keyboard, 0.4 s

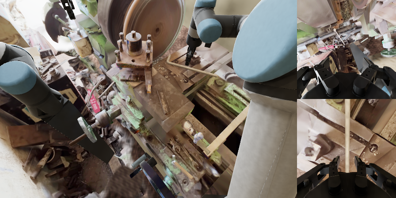R 222 538 612, 1 100 0, -38 0 -93, 40. L -326 304 642, -1 100 -2, 31 -2 -95, 85. Camera 603, 0 84 55, 100 0 0

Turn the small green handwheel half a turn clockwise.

R> r79 z45
